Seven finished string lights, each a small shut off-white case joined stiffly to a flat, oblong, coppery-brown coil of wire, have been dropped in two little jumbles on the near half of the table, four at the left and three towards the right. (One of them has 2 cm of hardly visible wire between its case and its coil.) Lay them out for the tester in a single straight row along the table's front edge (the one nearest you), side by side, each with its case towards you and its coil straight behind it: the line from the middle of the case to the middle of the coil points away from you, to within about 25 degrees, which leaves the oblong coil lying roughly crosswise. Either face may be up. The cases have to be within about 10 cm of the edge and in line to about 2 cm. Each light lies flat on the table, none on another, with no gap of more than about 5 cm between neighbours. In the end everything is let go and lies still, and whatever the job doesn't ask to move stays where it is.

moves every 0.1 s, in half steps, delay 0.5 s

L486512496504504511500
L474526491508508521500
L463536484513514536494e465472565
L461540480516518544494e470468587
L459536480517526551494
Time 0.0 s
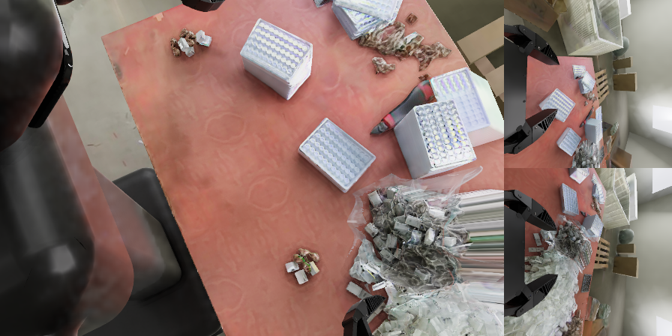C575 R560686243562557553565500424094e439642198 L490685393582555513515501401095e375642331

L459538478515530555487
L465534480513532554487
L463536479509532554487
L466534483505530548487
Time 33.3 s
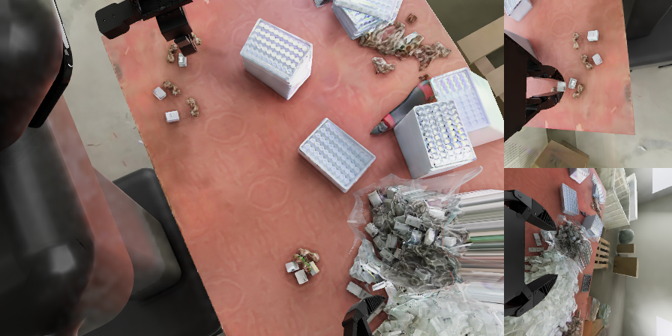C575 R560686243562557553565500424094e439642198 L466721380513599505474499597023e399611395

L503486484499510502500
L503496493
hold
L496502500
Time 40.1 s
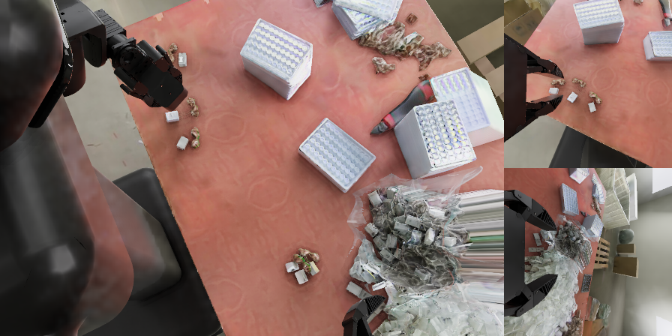C575 R560686243562557553565500424094e439642198 L456721354522597507442519421040e367635342

L497496527499480497500e506504501
L501498512e501500513
L504496506
L504498500
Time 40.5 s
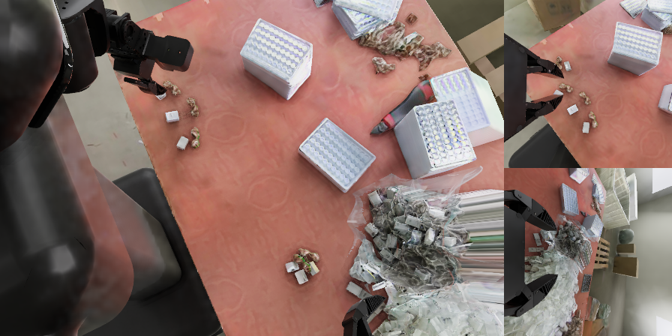C575 R560686243562557553565500424094e439642198 L454721361522597509479514403040e369638330

L504498502
L503498503
L503498503
L503498503
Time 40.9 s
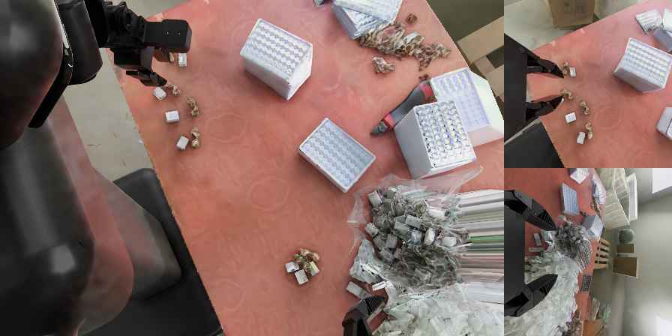C575 R560686243562557553565500424094e439642198 L453721364522597511487514402040e370639328

L503498503
L503498503
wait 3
L513504519498498504500
L528508536495494507500
L541514551491488516500
L544522554486482522500
L543520547489482521500
L529520533491484520500
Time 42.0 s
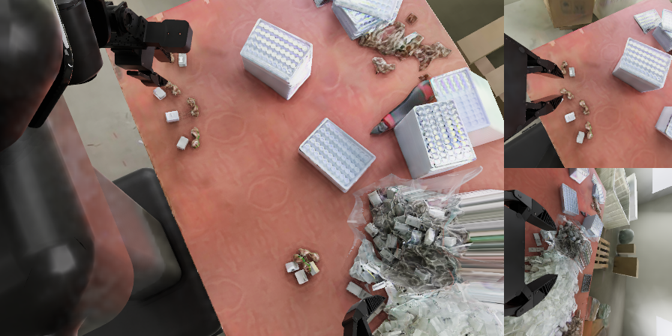C575 R560686243562557553565500424094e439642198 L454721365521597510488513402040e374641332

L514528513494490515500e562516508
L508532508497496507500e537516475
L500532491496498505500
L498520499
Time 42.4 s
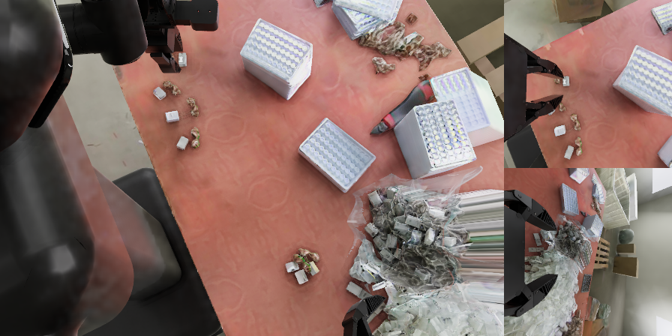C575 R560686243562557553565500424094e439642198 L461725375507600503498503400040e388647343

L500510500500498500494
L499504497498498499494e501504483
L498502495498500499487e499502487
L496504494497500501487
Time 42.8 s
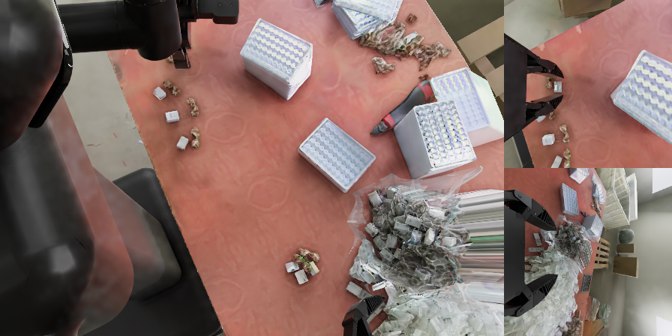C575 R560686243562557553565500424094e439642198 L463730377500600500502500400040e399649346

L495502496499500502487
L497502497500500500487
L500502496500500500487
L498502495500500500494
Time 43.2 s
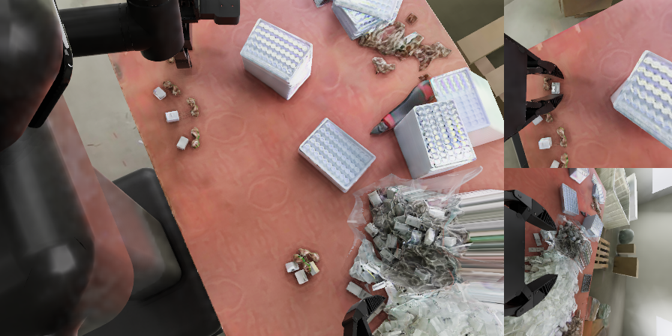C575 R560686243562557553565500424094e439642198 L463731377501600501502501400035e400650344

L498502495498500499494
L498488495497500501494
L499474497499498502504
L503462499503510497500
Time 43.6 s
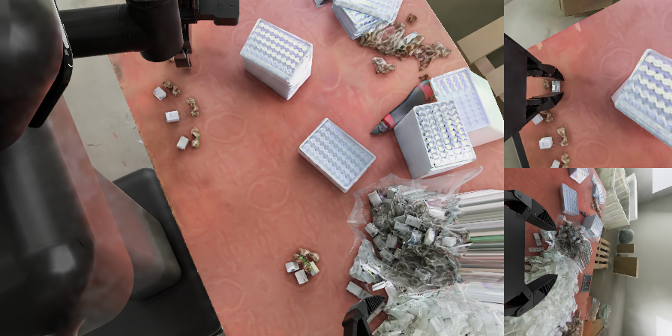C575 R560686243562557553565500424094e439642198 L463731377500600501502501400027e399650344

L503458493504520491500e465494489
L498462486505530489500e447492470
L496470479505534489500
L496476479507532490500
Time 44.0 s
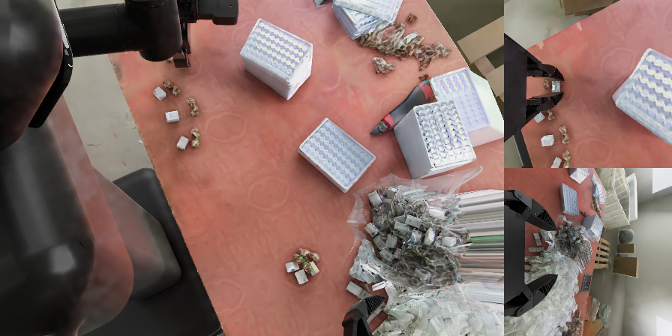C575 R560686243562557553565500424094e439642198 L462729377500600500503500400027e397649344

L495478481508528491500
L495482476508522492500
L496484474505518493500
L497492481501510498500
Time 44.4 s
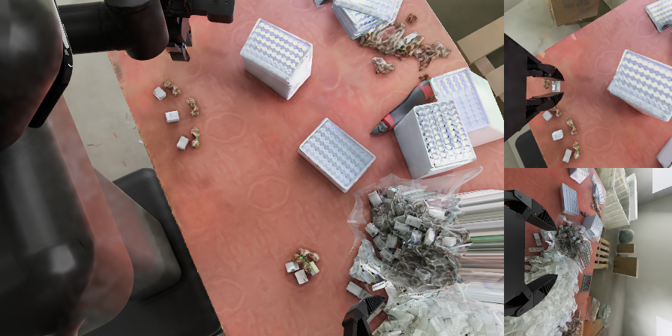C575 R560686243562557553565500424094e439642198 L464721375508600503483505402027e390647344

L496500489
L497502497
hold
hold
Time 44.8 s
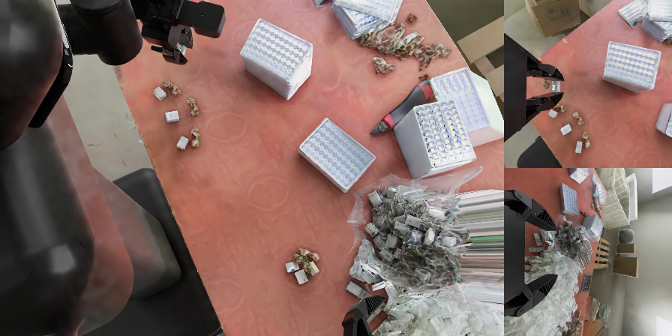C575 R560686243562557553565500424094e439642198 L464716372515599507468512406027e383645342

hold
hold
hold
L501500474502508501500
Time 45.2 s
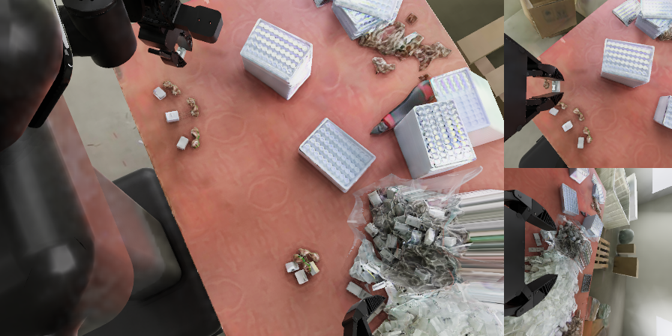C575 R560686243562557553565500424094e439642198 L464716371515599507466512407027e381644342

L504500451501514503500
L508502416500526504500
L511502400504536506500
L514506384503552508500
L515508377503564508500
L510510387503570508500
L510510393502574510500
L510510413504574511500
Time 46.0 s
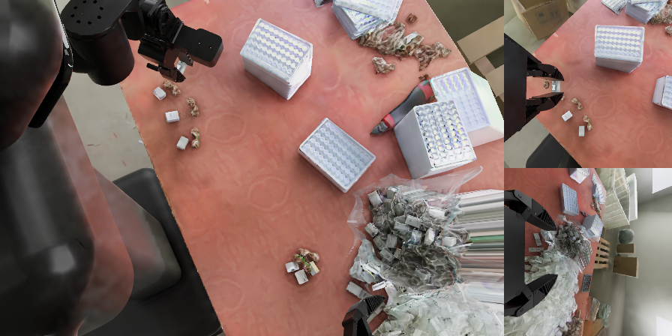C575 R560686243562557553565500424094e439642198 L465716357513599507451513414027e381644342

L511512420503574508500
L510514432503574508500
L508516438500574509500
L508518447501572507500
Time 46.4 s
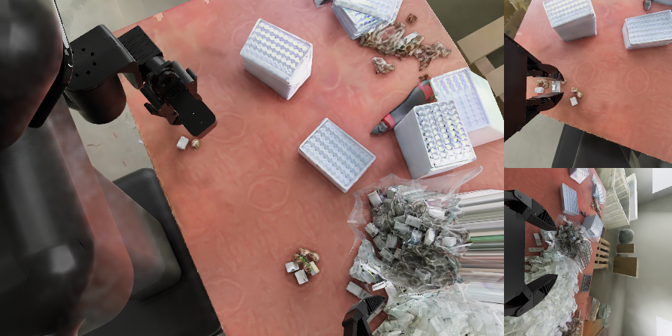C575 R560686243562557553565500424094e439642198 L467718334509599504416510447027e383644346

L509520456499570506500
L506522467499560506500
L510522482501552503500
L506528492499534502500
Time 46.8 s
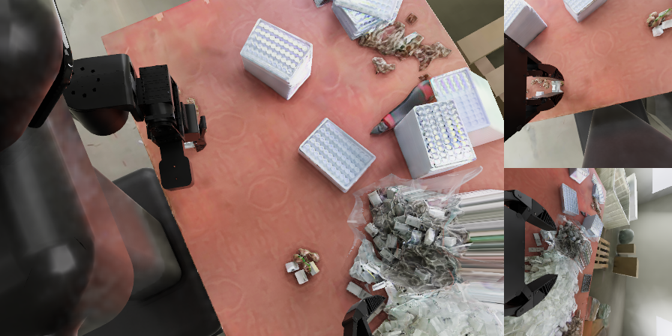C575 R560686243562557553565500424094e439642198 L468721319504600501400504498027e390645353

L504530500500518500500
L502526501500506500500
L501520498
L502510495498500499514
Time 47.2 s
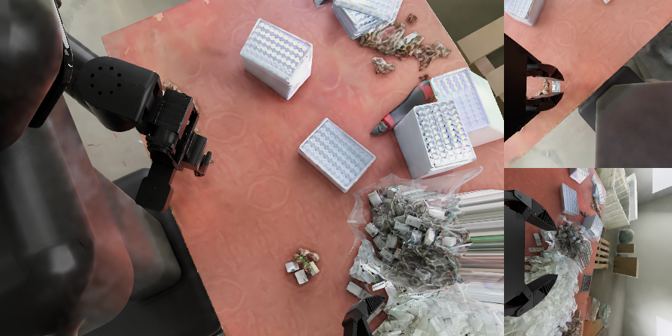C575 R560686243562557553565500424094e439642198 L469725312500600500409500541027e398645359

L502502495498502499512
L502498495498502499510
L502498496
L502500496
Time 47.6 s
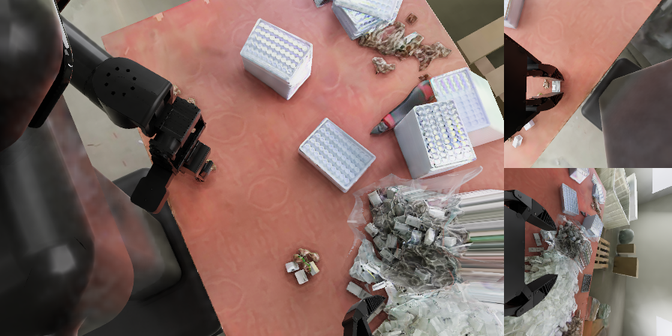C575 R560686243562557553565500424094e439642198 L469731312500600500412500548027e401645360

L502500496
hold
hold
hold
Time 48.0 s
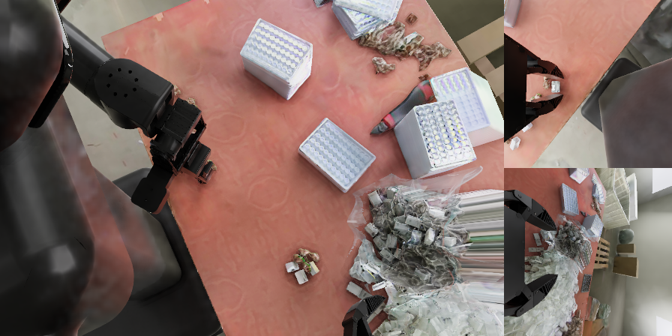C575 R560686243562557553565500424094e439642198 L469731312500600500412500548038e401645360

hold
R489510506488494503500 L501480498500498500500
R479520513475490507500 L500462500
R471524522463482510494 L500448524500486500500
R467526525456476516494e581482424 L501442553500474500500
R470522528451468518494e627478420 L499442576500468500514
R468520528447462521487 L498444589501468498514
R469522530450460524487 L498450600503470499523
R473522527452460525487 L497454601502472501516
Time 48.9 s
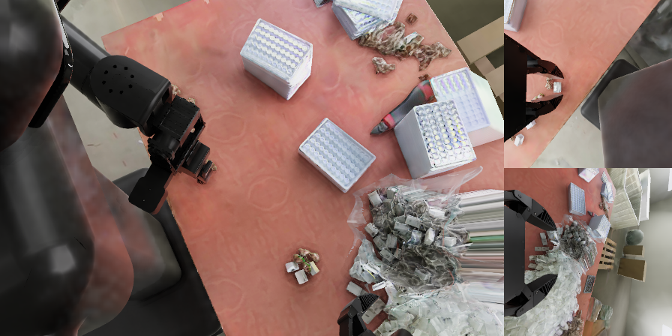C575 R557691244556569546570491429094e446640192 L469725313500600499411500545038e400644362

R475522522457462523487 L498458604500474500521
R476522520464466521487 L497462606501474498515
R478522516472474518487 L498466608503476499519
R473526517477480518489e531520553 L496468608503478499513
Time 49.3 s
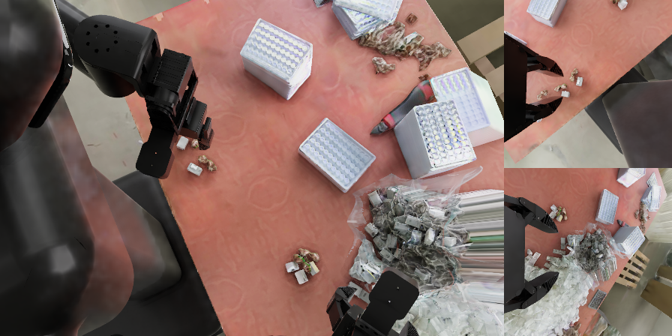C575 R549697249534590528586482453082e470636182 L468714329500600499403500525053e394638369

R476520516485488513494e517514536 L499472611503480499516
R493510506495494502500 L497478610503482499511
L498484600503486499510
L496488590503488499506
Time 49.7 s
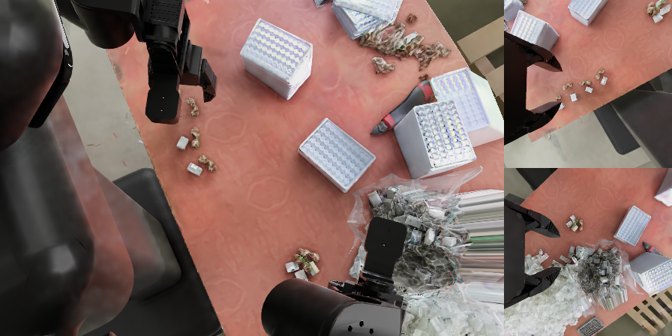C575 R545700252515598510597487478066e494632185 L467707349499600499400499507075e389628379

L497494571502492501500
Re486512507 L498496558502494501500
Re486512507 L499498532
R496504500 L500498515
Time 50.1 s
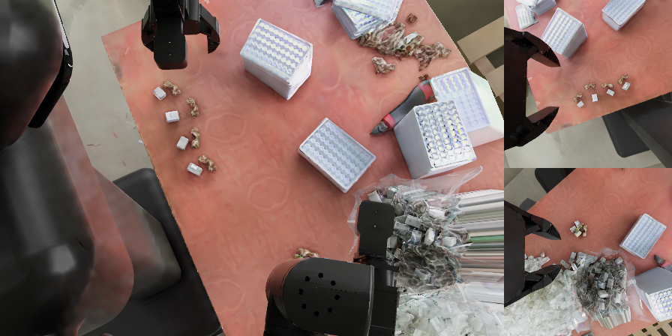C575 R542703253510599504598491484060e497634190 L467703370500600499400500495091e386618386

hold
hold
hold
hold
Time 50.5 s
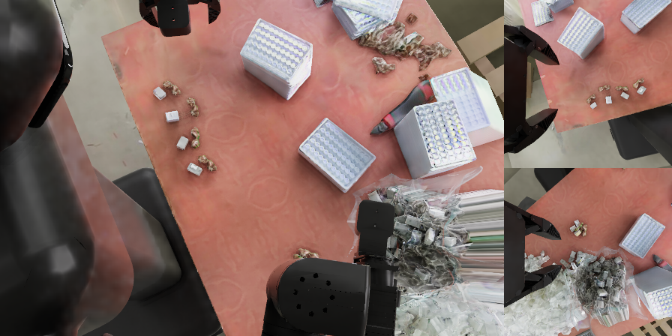C575 R543703253510599505598490484060e496635190 L466702380500600499400500491094e385613389

R497504503498486499500
R491508505496472498500
R485512504495456498500
R484512506495444498500
R484512506492436499504e498476464
R485512504491432496500e506470466
R486512502491432496506
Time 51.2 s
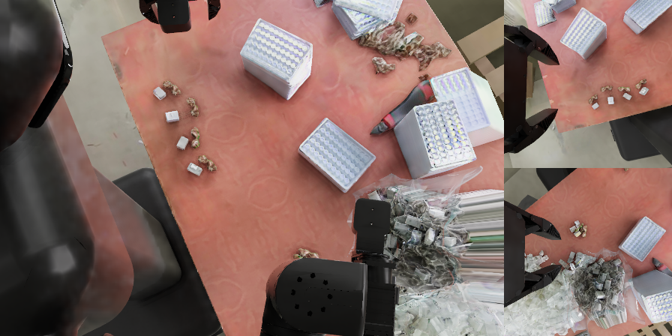C575 R542703254510599505599490491060e495635190 L466702381500600500400500490094e385612389

R487510501491432496500
R491508505493430497505
R492510503491430496500
R494510504491432496500
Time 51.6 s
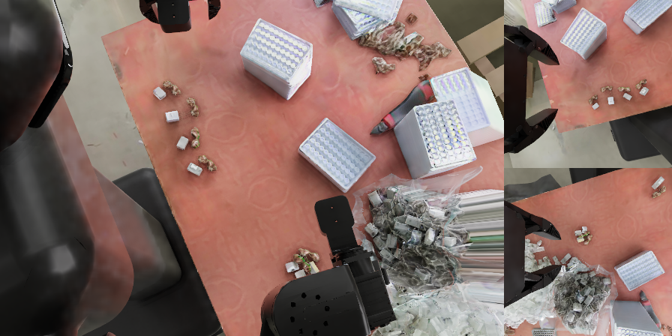C575 R539705257511599505594488532061e495630184 L466702381500600500400500490094e385612389

R491510505491432496500
R494510504492432494500
R494510504491432496500
R494510504491440496500
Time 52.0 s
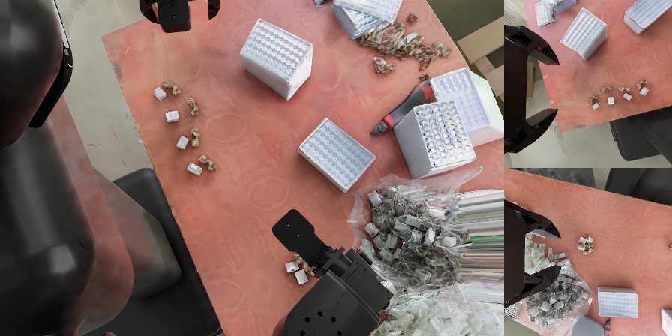C575 R536708258511599505561489579067e500622179 L466702381500600500400500490094e385612389

R495508507493446495500
R490508509495456498500
R492508508496466498500
R497504507498482499500
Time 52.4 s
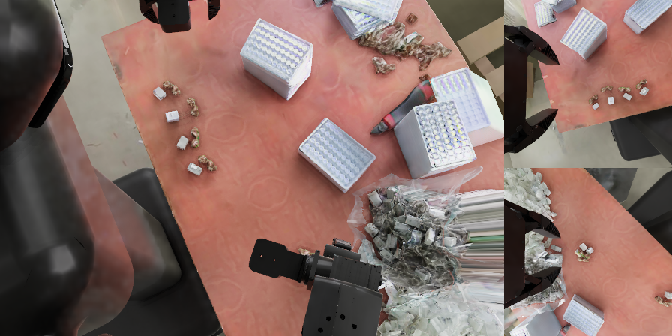C575 R534710260511599505521493598068e505618179 L466702381500600500400500490094e385612389

Re496508505
Re493508501
hold
hold
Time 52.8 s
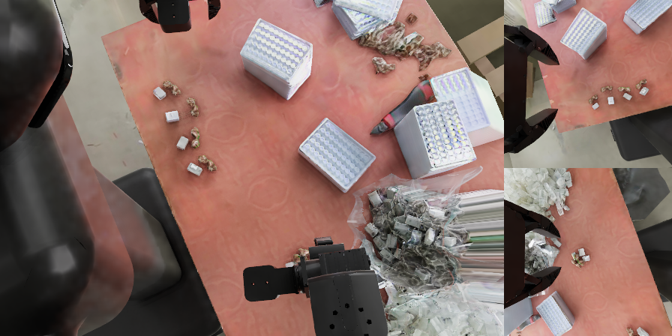C575 R532712261513599504482498598068e509617182 L466702381500600500400500490094e385612389

hold
R482514501499498497500
R465526504500494496500
R442544507501486494500
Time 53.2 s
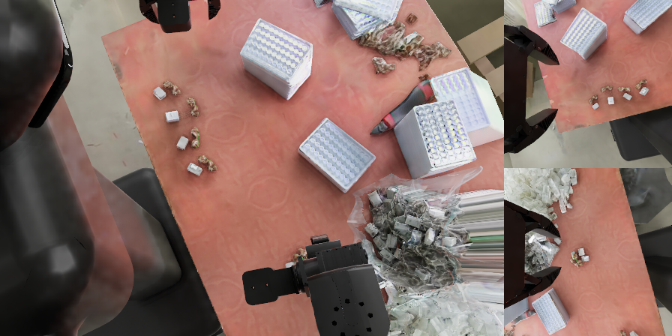C575 R532712261513599504480498598068e509619183 L466702381500600500400500490094e385612389

R439556510501480487500
R448562508499480488500
R464560506499480488500
R490550502499488493500
R496542500
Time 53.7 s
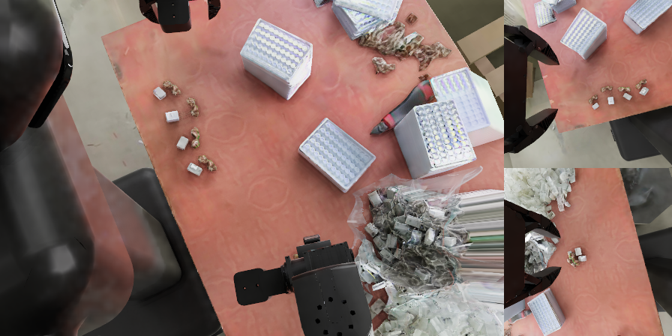C575 R528716262518598505475500597068e507621183 L466702381500600500400500490094e385612389

R506526501
R504518500
R502508501499500497494
R500502500498500499494
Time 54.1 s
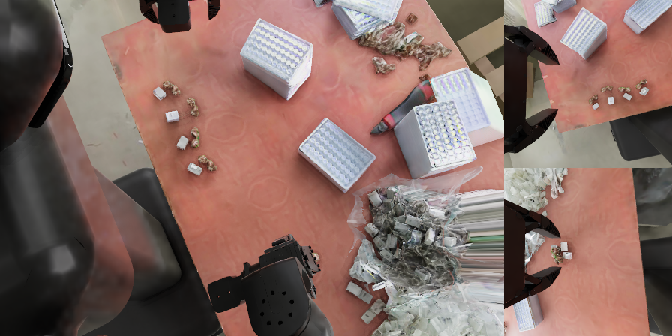C575 R521728264525597507463503593068e503626185 L466702381500600500400500490094e385612389

R497500501500500500487
R499500502502500501487
R500500500500500500487
R498500499500500500487
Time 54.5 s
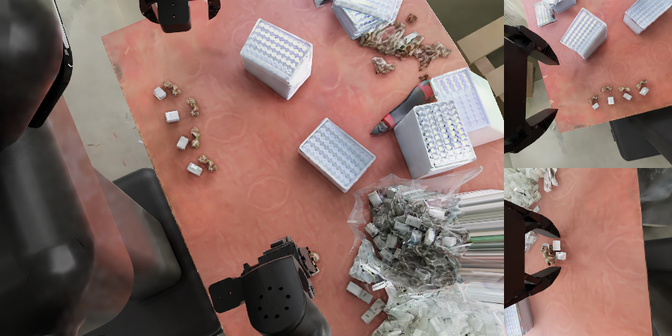C575 R522732264525596506463504593067e503628187 L466702381500600500400500490094e385612389

R498500499500500500487
R498500499500500500494
R498500499500500500494
R496488498500500500494
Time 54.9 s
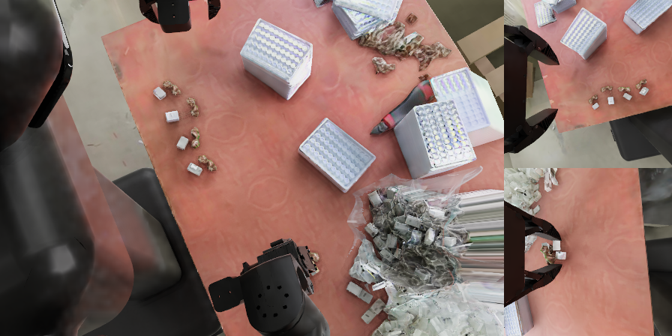C575 R522732264525596507463503593054e503628188 L466702381500600500400500490094e385612389

R495474498500500500504
R496460498502508505500
R501454503505518509500
R508454508504528511500
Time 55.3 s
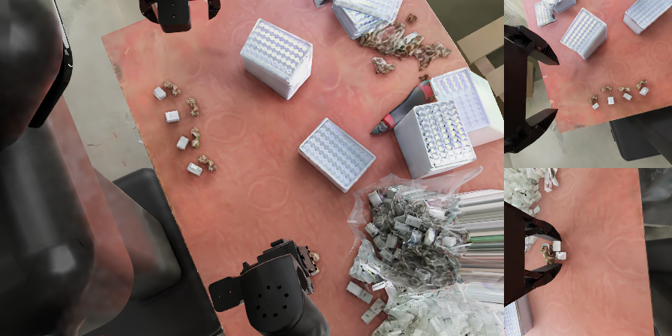C575 R522732264526596506463504593053e503628187 L466702381500600500400500490094e385612389

R507458510505534513500
R510460513506532511500
R511464509502530510500
R512468512500524509500
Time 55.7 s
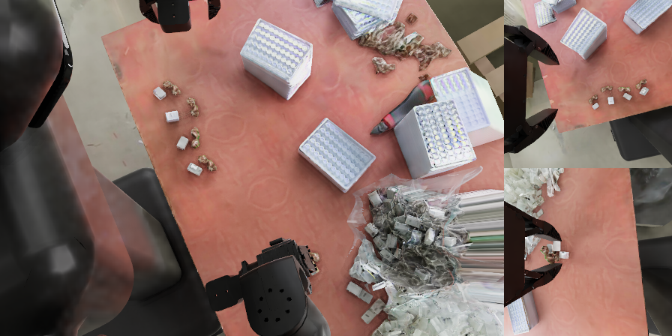C575 R521725264523597506469501595053e503626185 L466702381500600500400500490094e385612389

R512468518503518508500
R509480515503510503500
R508490508e493506501
hold
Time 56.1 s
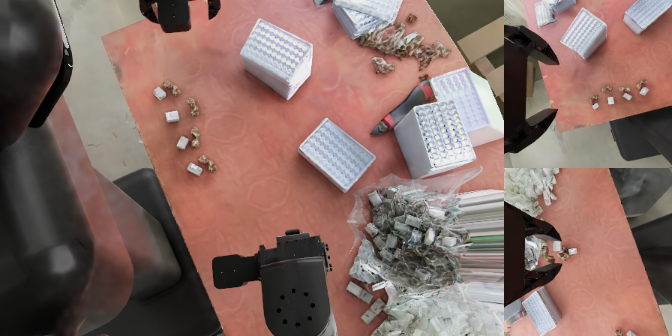C575 R523717266516599503491498600053e503625184 L466702381500600500400500490094e385612389

hold
hold
hold
R481502513
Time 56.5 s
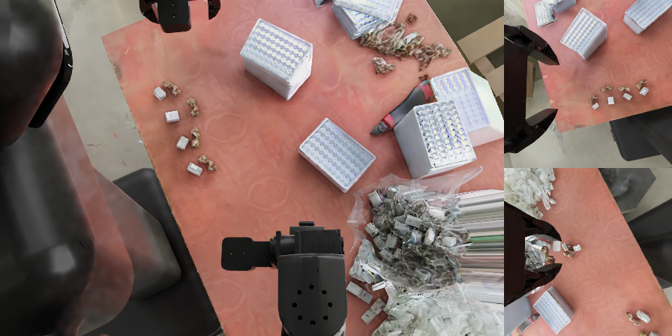C575 R524713268513599503500497600053e503625185 L466702381500600500400500490094e385612389

R462502527501504503500
R433504547505506509500
R421504555506510511500
R406508564506514516500
R400512568506516520500
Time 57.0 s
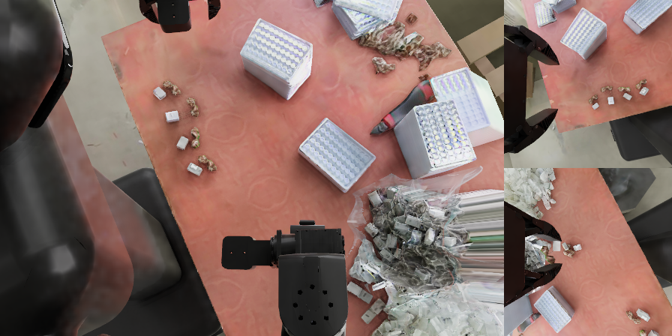C575 R524713268513599503500497600053e502628186 L466702381500600500400500490094e385612389

R400518568507520523500
R404522565508524526500
R405530561506528531500
R408536560504530535500
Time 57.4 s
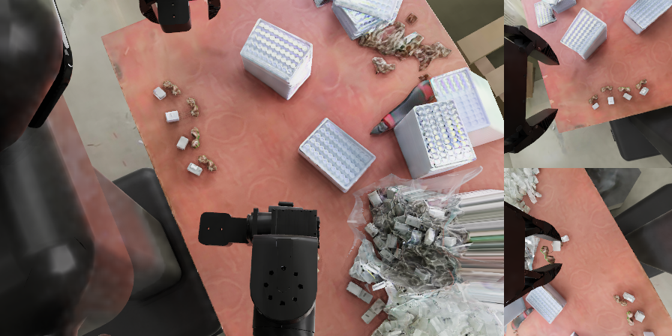C575 R510714279506600506508494599053e497634192 L466702381500600500400500490094e385612389

R431542548503530534500
R447548536503530532500
R476548516500520520500
R490542502498508510500
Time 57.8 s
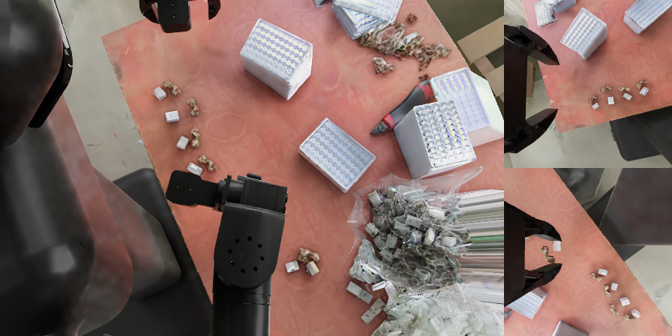C575 R493717291492599511524491597053e489642200 L466702381500600500400500490094e385612389

R500530500
R504520502
R504508502500502500514
R502502501502500501513
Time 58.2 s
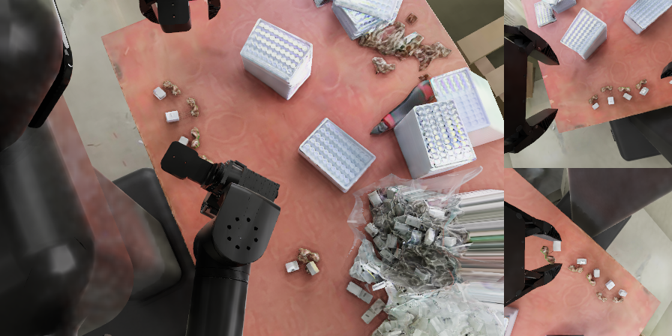C575 R479727301472594517545497589053e480648208 L466702381500600500400500490094e385612389

R501500503502500501510
hold
hold
hold
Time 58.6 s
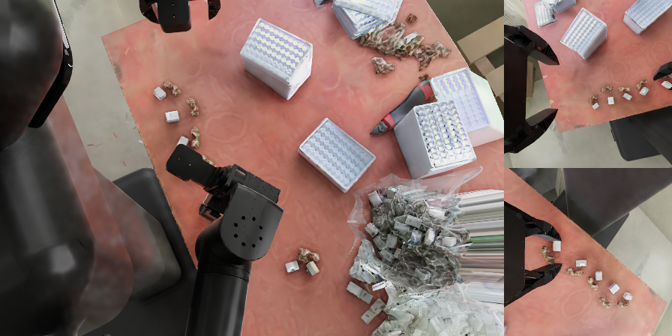C575 R479731301471594517546499589055e479648209 L466702381500600500400500490094e385612389

hold
R508480497501498498500
R512462492499494497500
R531454483502472490500
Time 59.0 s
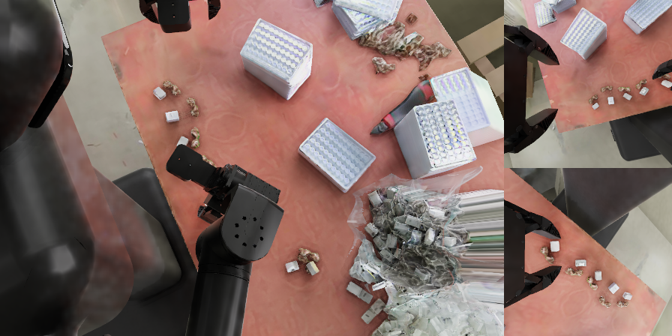C575 R479731301470594517546498589065e480648209 L466702381500600500400500490094e385612389

R548456475504452482500
R572464455503438477500
R585468446502432477500
R602476436498436479500
R602480438496440483500
R605486435496446485500
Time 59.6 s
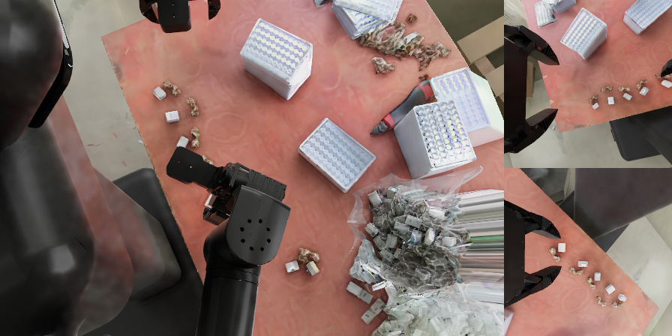C575 R484724297473596513529495596065e487645206 L466702381500600500400500490094e385612389

R603490434497450488500
R595494439495462491500
R585496446494470493500
R567498457496480494500
